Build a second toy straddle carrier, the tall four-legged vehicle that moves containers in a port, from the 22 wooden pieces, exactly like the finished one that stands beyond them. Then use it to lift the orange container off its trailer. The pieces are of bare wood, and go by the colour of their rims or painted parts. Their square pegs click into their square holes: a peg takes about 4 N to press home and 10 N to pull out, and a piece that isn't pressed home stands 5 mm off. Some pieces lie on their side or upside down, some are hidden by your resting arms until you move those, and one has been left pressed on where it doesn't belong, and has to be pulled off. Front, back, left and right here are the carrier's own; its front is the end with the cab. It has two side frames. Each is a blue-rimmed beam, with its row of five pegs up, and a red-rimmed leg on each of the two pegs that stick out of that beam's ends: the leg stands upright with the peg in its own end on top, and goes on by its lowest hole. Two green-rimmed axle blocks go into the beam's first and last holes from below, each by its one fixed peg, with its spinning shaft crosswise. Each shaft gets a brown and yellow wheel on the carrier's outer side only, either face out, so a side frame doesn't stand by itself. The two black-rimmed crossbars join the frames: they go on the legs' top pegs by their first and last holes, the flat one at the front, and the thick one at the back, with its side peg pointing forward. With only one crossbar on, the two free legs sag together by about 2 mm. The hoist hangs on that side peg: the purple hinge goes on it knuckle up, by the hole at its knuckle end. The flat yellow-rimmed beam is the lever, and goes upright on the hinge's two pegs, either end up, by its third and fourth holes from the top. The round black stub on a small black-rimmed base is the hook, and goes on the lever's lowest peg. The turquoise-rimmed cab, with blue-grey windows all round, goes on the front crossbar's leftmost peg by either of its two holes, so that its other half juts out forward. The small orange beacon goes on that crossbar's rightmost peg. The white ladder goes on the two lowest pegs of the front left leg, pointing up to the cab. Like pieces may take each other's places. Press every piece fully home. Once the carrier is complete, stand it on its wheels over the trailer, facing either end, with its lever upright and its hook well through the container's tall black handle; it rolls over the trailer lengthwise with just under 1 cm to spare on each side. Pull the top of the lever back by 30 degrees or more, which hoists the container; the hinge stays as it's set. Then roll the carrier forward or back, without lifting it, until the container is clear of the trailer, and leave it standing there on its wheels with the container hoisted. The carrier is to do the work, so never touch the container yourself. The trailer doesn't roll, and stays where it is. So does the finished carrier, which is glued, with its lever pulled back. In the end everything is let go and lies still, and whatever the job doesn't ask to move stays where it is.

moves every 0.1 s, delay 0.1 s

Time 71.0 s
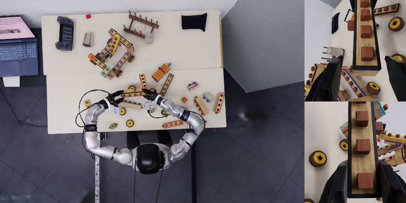C587 R483826281418534545505425566031e560808235 L459820278575547547496574433051e420795210

L509511506
L506509504
L503506501499500501460
L501505499499501501460
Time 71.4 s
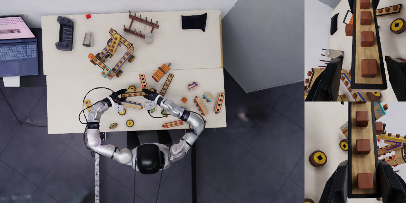C587 R483826281418534545505425566031e560808235 L462821279575547548496574433037e421796212

L500504499500500501463
L500503499500500501469
L499502499500500501469
L499502499499500501469
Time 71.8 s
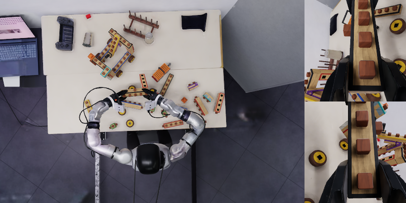C587 R483826281418534545505425565031e560808235 L462822279575547547496574433032e421796213

L499502499
L499502499
hold
hold
R499500500500500500521
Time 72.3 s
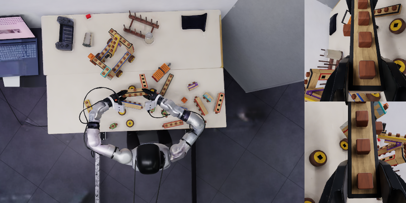C587 R483826281418534545505425566032e560808235 L462822279574547547495574433032e421796213

R499500500500500500521
R500500500500500500518
L501496501
R500502499 L501496501
